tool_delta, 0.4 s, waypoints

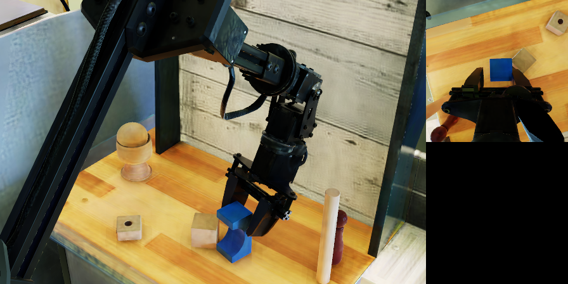R 38 457 544, -33 91 -25, -59 1 81, 41. Camera 508, 0 55 84, 100 0 0

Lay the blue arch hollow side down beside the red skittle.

R501503505500501498459
